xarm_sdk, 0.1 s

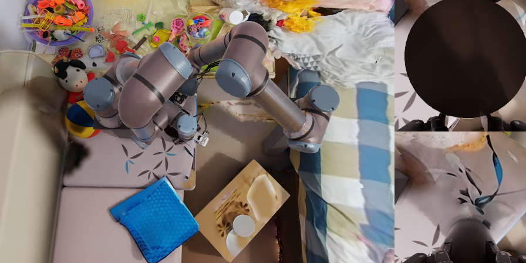R 62 189 525, -25 -5 -97, 53 -85 -9, 48. L -73 100 531, 6 3 -100, 57 -82 1, 48. Camera -435 43 2004, 26 1 -97, 2 -100 0
right.set_servo_cartesian([62.3, 189.2, 524.7, -174.6, 13.6, 33.2])
right.set_gripper_position(469)
left.set_servo_cartesian([-73.4, 99.7, 531.1, 179.5, -4.1, 34.7])
left.set_gripper_position(468)

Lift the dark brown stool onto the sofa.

right.set_servo_cartesian([58.4, 189.4, 520.7, -174.4, 14.0, 33.6])
right.set_gripper_position(468)
left.set_servo_cartesian([-68.5, 104.8, 526.1, 179.6, -4.8, 35.0])
left.set_gripper_position(472)
